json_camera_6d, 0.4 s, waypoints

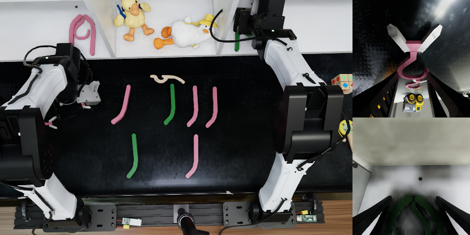R 221 -308 884, -2 -55 83, 100 -1 2, 72. L -333 -23 895, -33 36 87, 39 89 -22, 46. Camera 891, 1 -24 -97
{"right": {"position": [0.221, -0.308, 0.884], "rotation": [0.000, -0.832, -0.555, 1.000, -0.013, 0.019], "gripper": 0.072}, "left": {"position": [-0.333, -0.023, 0.895], "rotation": [0.860, -0.273, 0.432, 0.394, 0.892, -0.220], "gripper": 0.046}}

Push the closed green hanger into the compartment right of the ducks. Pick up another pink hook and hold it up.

{"right": {"position": [0.221, -0.308, 0.884], "rotation": [-0.002, -0.832, -0.555, 1.000, -0.014, 0.018], "gripper": 0.071}, "left": {"position": [-0.331, -0.019, 0.902], "rotation": [0.859, -0.275, 0.431, 0.395, 0.892, -0.220], "gripper": 0.000}}
